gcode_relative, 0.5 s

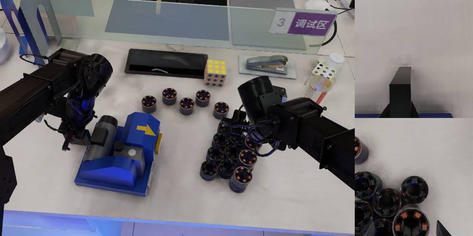R 390 -224 108, 48 -17 -86, -32 -95 1, 55. L 421 213 60, 6 31 -95, 98 -18 0, 14. Camera 3 -2 715, 58 -5 -82, -3 -100 4

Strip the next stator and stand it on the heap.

T1 G91 G1 X86.4 Y35.4 Z-18.9 A0.3 B0.2 C24.7 S56.5
T2 G91 G1 X0.0 Y0.0 Z0.0 A0.0 B0.0 C0.0 S0.0
